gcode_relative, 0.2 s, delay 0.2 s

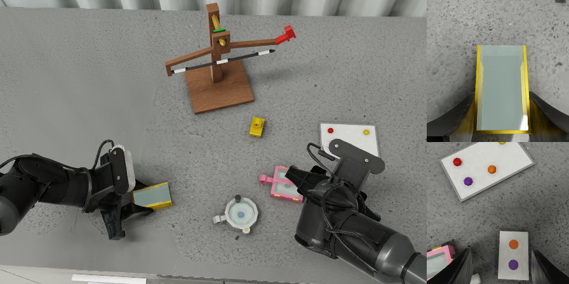R 259 -169 63, 52 -27 -81, -51 -86 -4, 47. L 239 174 20, 17 -59 -79, -96 -29 1, 40. Camera -1 -5 715, 46 7 -88, 6 -100 -4

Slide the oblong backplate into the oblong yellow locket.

T1 G91 G1 X0.3 Y0.1 Z0.4 A0.0 B-0.1 C-0.1 S47.5
T2 G91 G1 X0.0 Y0.0 Z0.0 A0.0 B0.0 C0.0 S0.0
